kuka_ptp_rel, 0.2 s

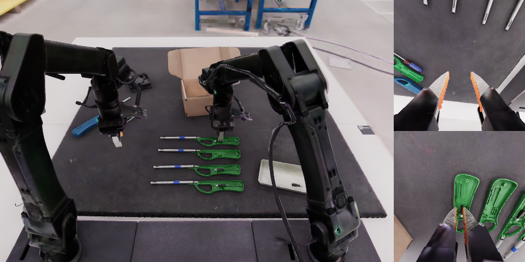R joints 32 131 98 -57 0 114, 385 -85 27, 0 0 -100, -100 -5 0, 13. L joints -10 102 71 -60 0 68, 311 223 98, -1 0 -100, -98 -17 1, 40. Camera -220 -7 623, 73 0 -69, 0 -100 -1

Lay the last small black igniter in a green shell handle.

R: PTP_REL {A1 -0.07, A2 -1.13, A3 0.46, A4 -1.62, A5 0.00, A6 -0.07}
R: GRIP(12.0)
L: GRIP(40.1)
